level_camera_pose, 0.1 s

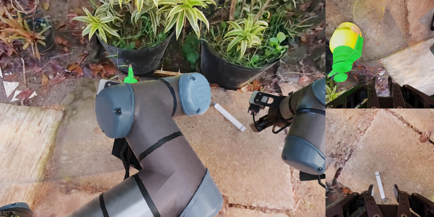R 333 649 211, -2 99 13, -87 5 -49, 52. L -153 529 226, -69 69 24, -50 -21 -84, 32. Camera 867, 0 93 37, 100 0 0
R583662303498599513413505451052 L462632306431569524450479416032

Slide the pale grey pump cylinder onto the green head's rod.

R583667306499599510416504446051 L467635308427567518459479411032
